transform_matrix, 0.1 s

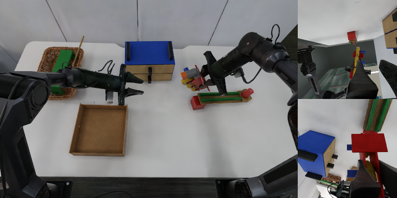R 370 -218 185, 10 37 -92, -95 -23 -20, 27. L 368 20 149, 4 -93 -36, 99 -1 14, 40. Camera 0 10 733, 47 -4 -88, -2 -100 3
right matrix: 0.284 -0.953 0.103 0.370 -0.901 -0.228 0.370 -0.218 -0.329 -0.198 -0.923 0.185; gripper: 0.027
left matrix: 0.130 0.991 0.040 0.368 0.365 -0.010 -0.931 0.020 -0.922 0.136 -0.363 0.149; gripper: 0.040

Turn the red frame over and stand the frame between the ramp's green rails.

right matrix: 0.197 -0.972 0.129 0.385 -0.980 -0.197 0.005 -0.296 0.020 -0.127 -0.992 0.162; gripper: 0.000
left matrix: 0.128 0.991 0.042 0.368 0.368 -0.009 -0.930 0.020 -0.921 0.134 -0.366 0.147
